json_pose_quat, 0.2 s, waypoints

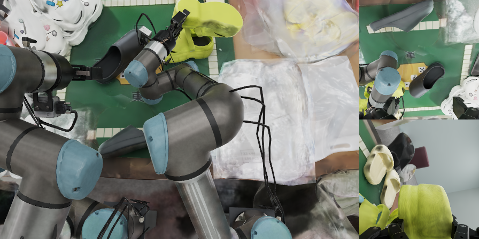R 720 38 225, 87 -47 -16, 3 -27 96, 64. L 380 283 421, 48 -1 -87, 2 100 0, 88. Camera 74 6 975, 33 4 -94, 5 -100 -2
{"right": {"position": [0.720, 0.038, 0.225], "rotation": [0.517, 0.693, 0.315, 0.391], "gripper": 0.064}, "left": {"position": [0.380, 0.283, 0.421], "rotation": [0.250, 0.009, 0.968, -0.003], "gripper": 0.088}}

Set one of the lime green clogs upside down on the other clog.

{"right": {"position": [0.722, 0.042, 0.208], "rotation": [0.518, 0.692, 0.316, 0.391], "gripper": 0.025}}
